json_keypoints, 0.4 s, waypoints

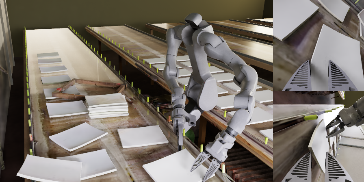R 328 498 74, 38 82 -43, 17 39 90, 47. L 339 706 39, 57 -7 -82, 47 -80 39, 61. Camera 998 1694 875, -32 -88 -34, -94 34 0
{"right": {"points": [282.6, 399.5, 125.0, 322.0, 485.0, 43.5, 333.4, 511.2, 103.8]}, "left": {"points": [270.7, 713.9, 138.1, 357.5, 673.5, 55.1, 319.6, 738.2, 23.8]}}

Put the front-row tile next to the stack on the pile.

{"right": {"points": [282.3, 329.8, 122.5, 320.7, 415.4, 40.7, 332.4, 441.6, 100.5]}, "left": {"points": [266.2, 643.7, 132.1, 354.1, 595.8, 54.7, 322.1, 660.7, 19.9]}}
